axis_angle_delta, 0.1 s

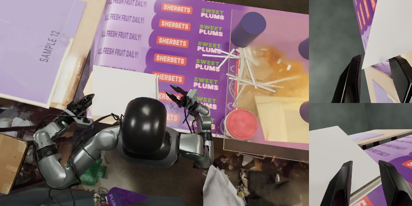R 223 -61 89, 45 88 17, 89 -41 -21, 30. L 136 243 155, 78 -53 -32, -24 22 -95, 30. Camera -5 -5 928, 19 0 -98, 12 -99 2

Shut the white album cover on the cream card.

right position: 0.0 0.0 0.0; gripper: 3.0
left position: -0.2 1.1 -3.6; rotation: 0.29 0.86 0.41 7.4; gripper: 3.0
